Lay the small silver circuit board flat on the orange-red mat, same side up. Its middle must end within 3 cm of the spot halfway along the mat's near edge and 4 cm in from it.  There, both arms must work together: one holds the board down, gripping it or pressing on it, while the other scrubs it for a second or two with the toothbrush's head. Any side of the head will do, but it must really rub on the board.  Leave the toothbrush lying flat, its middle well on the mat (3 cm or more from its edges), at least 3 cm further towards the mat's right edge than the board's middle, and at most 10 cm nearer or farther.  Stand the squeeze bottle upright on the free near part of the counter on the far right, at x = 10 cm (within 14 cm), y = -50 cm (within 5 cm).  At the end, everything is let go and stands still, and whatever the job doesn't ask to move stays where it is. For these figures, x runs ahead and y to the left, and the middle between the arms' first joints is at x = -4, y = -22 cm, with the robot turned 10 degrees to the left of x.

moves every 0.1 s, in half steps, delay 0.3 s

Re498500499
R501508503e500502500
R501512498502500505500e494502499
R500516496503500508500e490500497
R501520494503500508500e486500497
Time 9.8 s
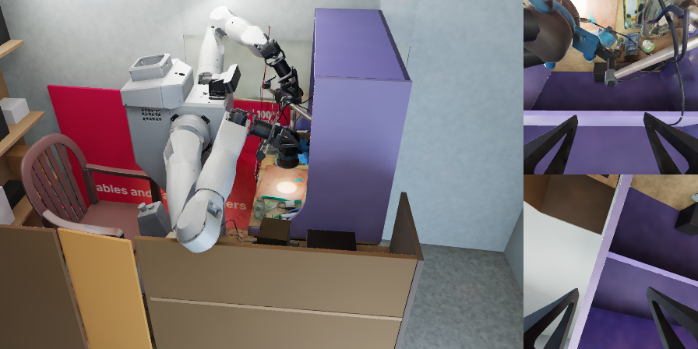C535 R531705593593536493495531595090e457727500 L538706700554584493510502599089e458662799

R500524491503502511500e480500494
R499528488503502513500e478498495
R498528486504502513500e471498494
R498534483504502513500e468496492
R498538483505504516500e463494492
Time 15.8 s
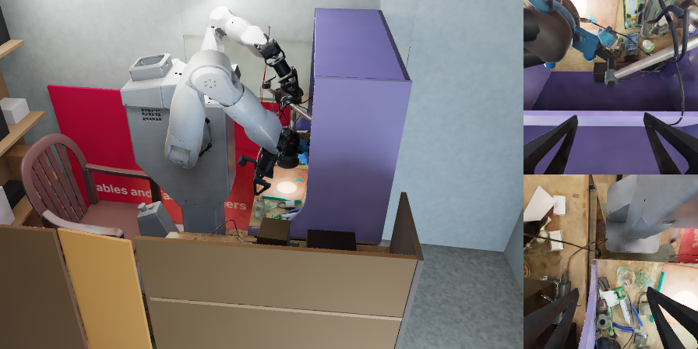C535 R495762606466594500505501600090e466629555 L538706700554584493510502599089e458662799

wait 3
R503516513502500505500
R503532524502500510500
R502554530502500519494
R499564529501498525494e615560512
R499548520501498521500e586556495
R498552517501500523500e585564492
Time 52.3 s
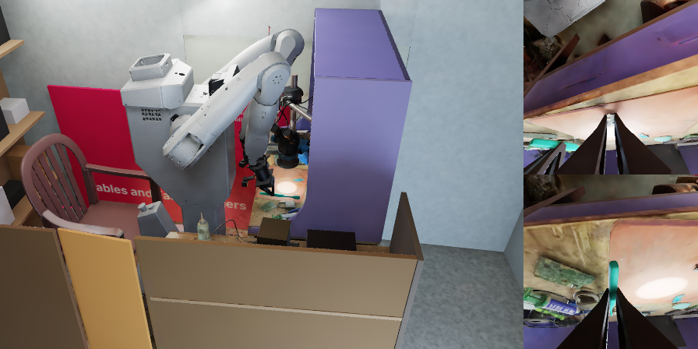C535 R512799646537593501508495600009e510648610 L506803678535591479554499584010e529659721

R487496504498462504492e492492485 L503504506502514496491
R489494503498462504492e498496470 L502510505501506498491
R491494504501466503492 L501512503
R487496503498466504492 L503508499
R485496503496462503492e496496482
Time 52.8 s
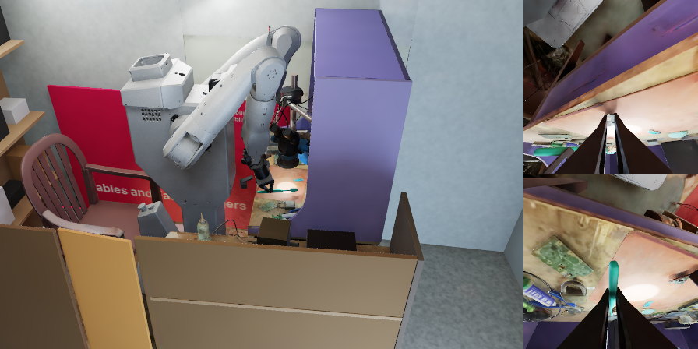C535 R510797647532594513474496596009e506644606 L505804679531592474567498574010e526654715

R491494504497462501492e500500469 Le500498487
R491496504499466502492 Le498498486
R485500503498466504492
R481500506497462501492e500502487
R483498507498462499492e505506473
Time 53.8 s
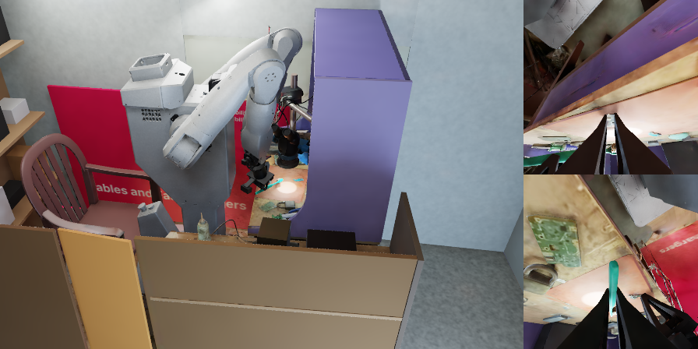C535 R502797650515595526422495562009e506643599 L505804679532591474567498574010e527655713

R493504505500486500492
R495508504500492500492
R496514500500492500492e517520489
R497516501e521524482
R497510501
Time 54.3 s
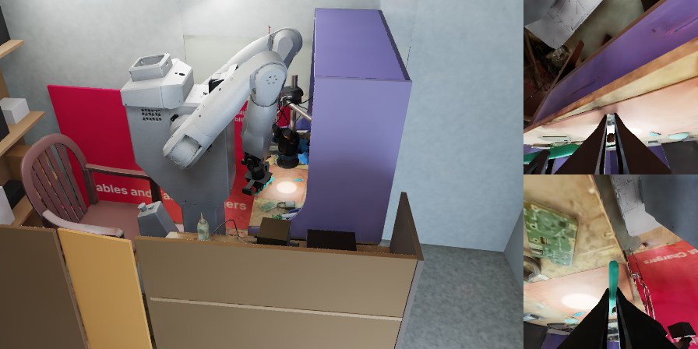C535 R499798651511596528411497545009e508645597 L505804679532591474567498574010e527655713

hold
hold
hold
hold
R506502510497498501492
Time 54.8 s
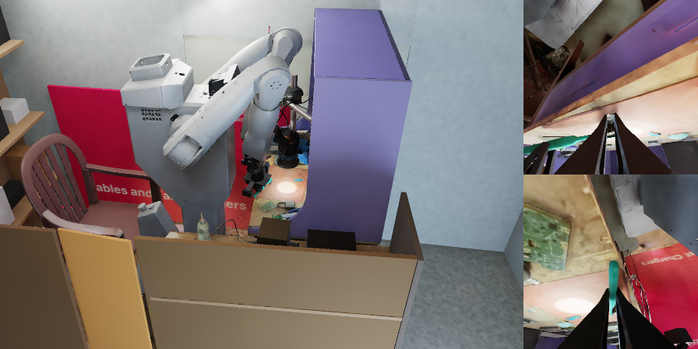C535 R498800651509595528410496544008e510648597 L505804679532591474567498574010e527655713

R510504516
R504504505
R493504487
R485502477496500503492e502504479
R484502474e501504476
R495502493
R501502512
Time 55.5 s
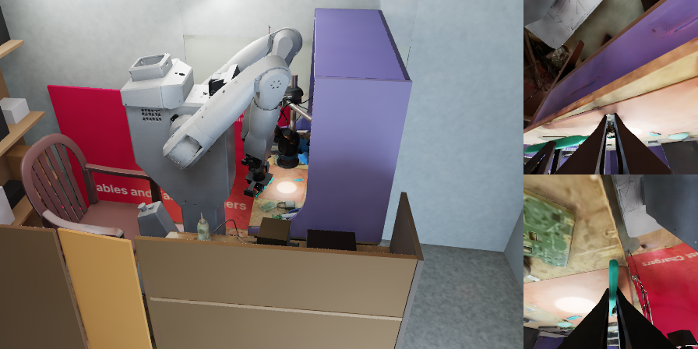C535 R499800651509596527409497542008e511648597 L505804679532591474567498574010e527655713

R506504523497500501492
R509504525
R502504505496500503492
R491504486
R485504477
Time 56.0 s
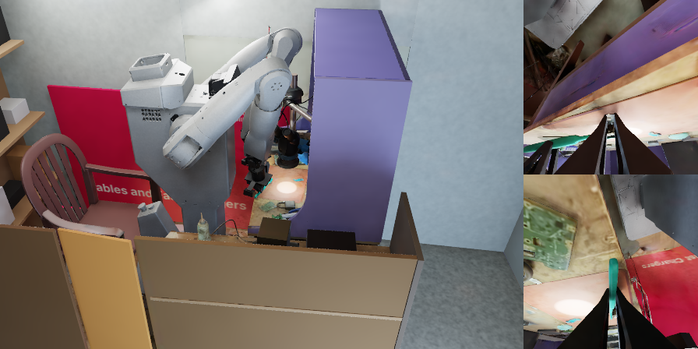C535 R500801653509596525409497542008e511649596 L505804679532591474567498574010e527655713

R483502471
R493502492496500503492
R504502513
R510502523e509510505
R510502523497500501492e509510505
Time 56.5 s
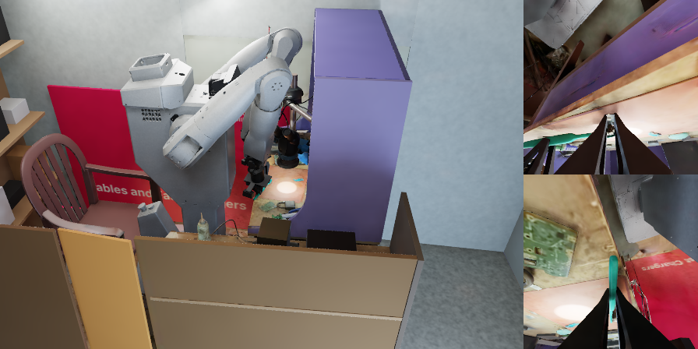C535 R498802649507597523410496543008e511649597 L505804679532591474567498574010e527655713

R498504504
R491504486
R487502477497500501492
R483502476
R494502495
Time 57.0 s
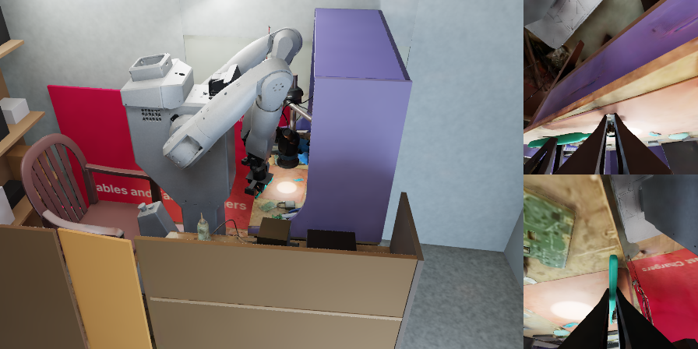C535 R500802652507597522410497543008e512650597 L505804679532591474567498574010e527655713

R504502509496500503492
R507502517
R511502522
R507502517
R498502504
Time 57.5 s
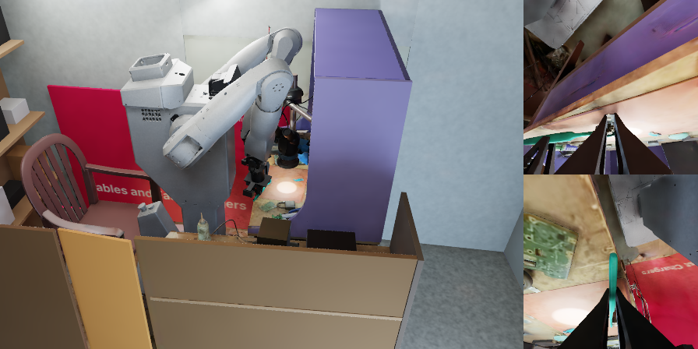C535 R499802651506598519410497543008e512650597 L505804679532591474567498574010e527655713

R492502494499502502492
R490502488
R490502488
R493502492
R492502494
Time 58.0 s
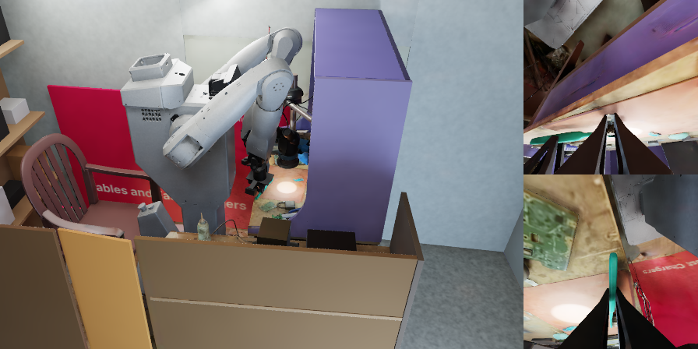C535 R500802652506598519410497543008e512650598 L505804679532591474567498574010e527655713

R494502495
R494500495
R496500495
R496500495
R496502498
R497502496
hold
R510494498496500498492 L502502501500500500505
R522490498496502495492
R542492506498506495492 L502500501500500500514
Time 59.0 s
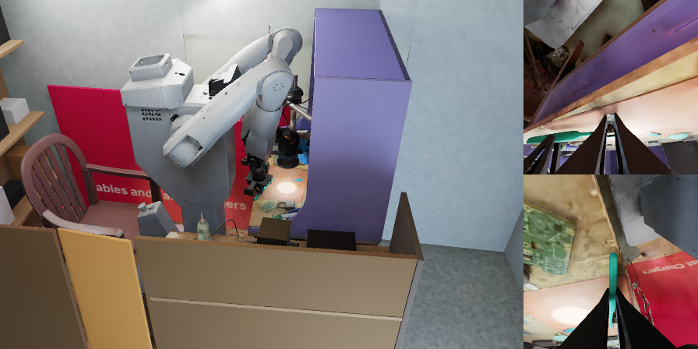C535 R499802651506598519410497543008e512650598 L505804679532591474567498574010e527655713

R560496515503512495492 L502502501500500500512
R555504520505510496492 L504492502502498501508
R537508515505506496492 L506484505502496501500
R515512510 L507458513506492505500
R506514505 L505440512505488507500
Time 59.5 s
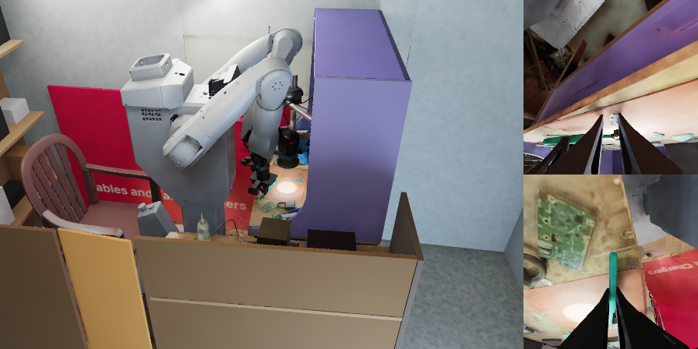C535 R508802652510598517412501548008e512650598 L504804679530592474568499574020e524652715

R505510507 L507436513506488505500e420418551
R507504508 L508442506505490503500e427430541
R507502508 L506454505506490501500
R507500508 L503464504504492502500
R507500508 L500472504504494502500
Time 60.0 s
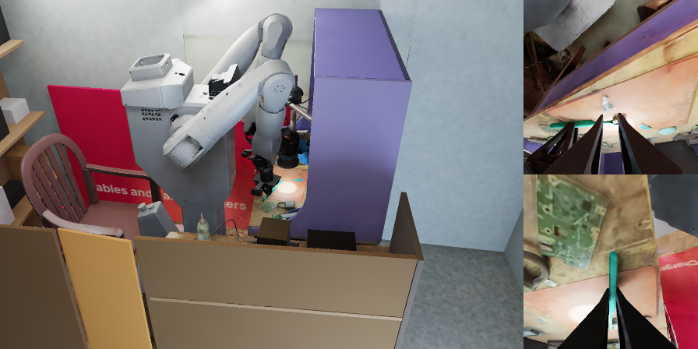C535 R508804651509598517413500549008e513652598 L506794682526595481561499579020e515642722

R507500508e505506494 L502476505
R505500507e504506493 L501480503503496499500
R507502504 L500482504
R506502505 L498482504502496501500
R506500505 L500480504504496502500
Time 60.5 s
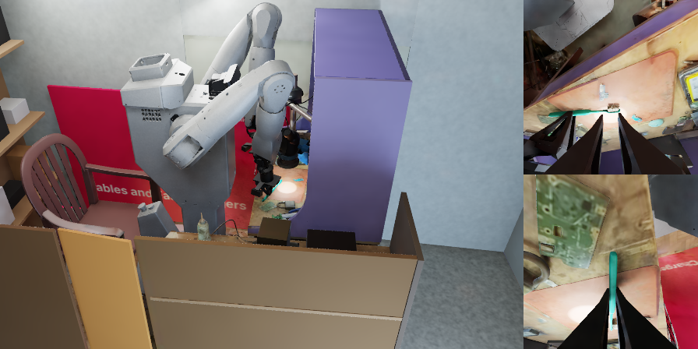C535 R508804651509598517413500549008e514652598 L506788683525596486557497582020e505634726

R506500505 L501486503
R506500505 L500492500
R506500505
R506500505
R506500505
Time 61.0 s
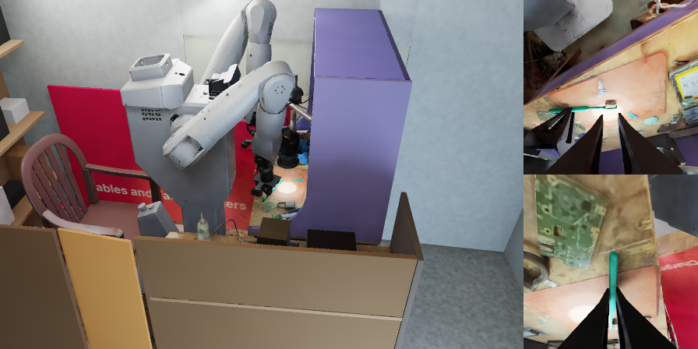C535 R508804651509598517413500549008e514652597 L506785683524596488556496583020e501631728

R506500505
R506500505
R506500505
R506500505
R506500505
R506500505
R506500505
R506500505
R506500505
R506500505501500498519
R506500505501500498519
R507502504501502498516
R499500502
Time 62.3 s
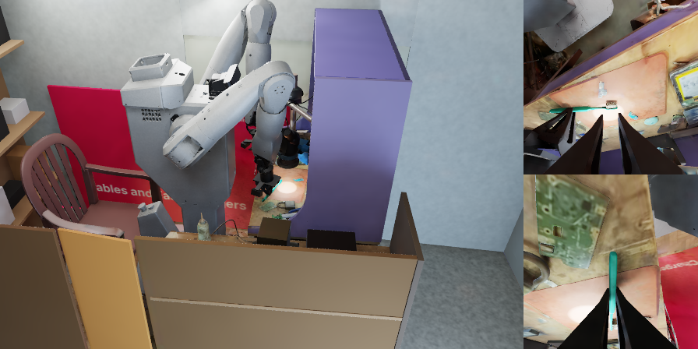C535 R508804651509598517413500549010e514652597 L506785683524596488556497583020e501631728

hold
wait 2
R498488499
R499478497
R494458490504506497500
R496440482506512497500
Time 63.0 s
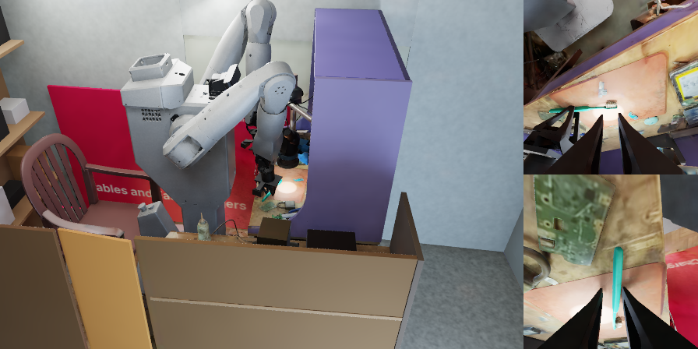C535 R510804652510598517413500549026e513651596 L506785683524596488556497583020e500631728

R492430476507518495500
R493428474508524493500
R495454484507516495500
R499482493
Re495494506
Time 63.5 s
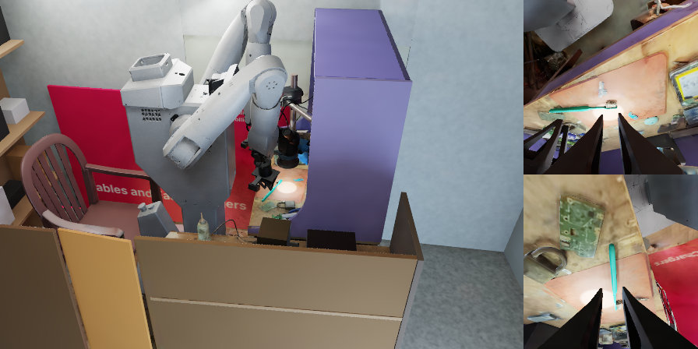C535 R507792648515597520419500559026e506644589 L506785683524596488556497583020e500631728

Re499496511
hold
hold
hold
hold
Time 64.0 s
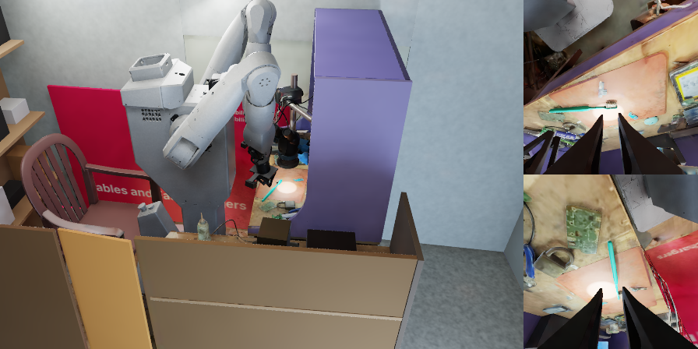C535 R506789647516596521420500561026e501640585 L506785683524596488556497583020e500631728

hold
hold
hold
hold
hold
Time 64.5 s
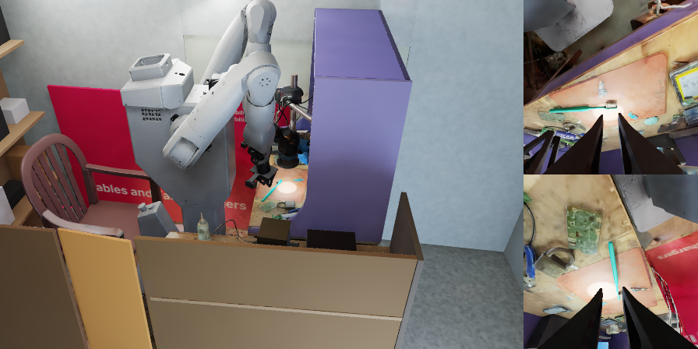C535 R507789647516596521421500561026e501640585 L506785683524596488556497583020e500631728

hold
hold
hold
hold
hold
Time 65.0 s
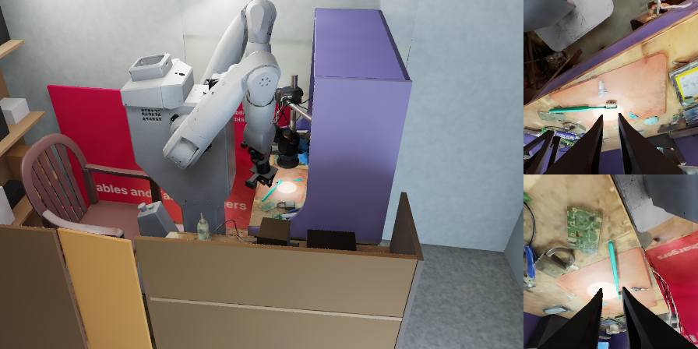C535 R507789647516596521421500561026e501640585 L506785683524596488556497583020e500631728

hold
hold
hold
hold
hold
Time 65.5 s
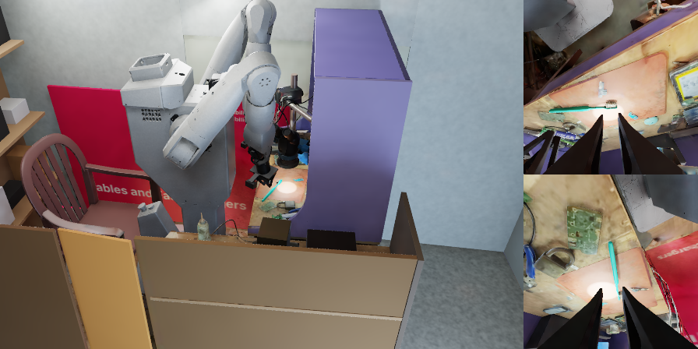C535 R507789647516596521421500561026e501640585 L506785683524596488556497583020e500631728

done
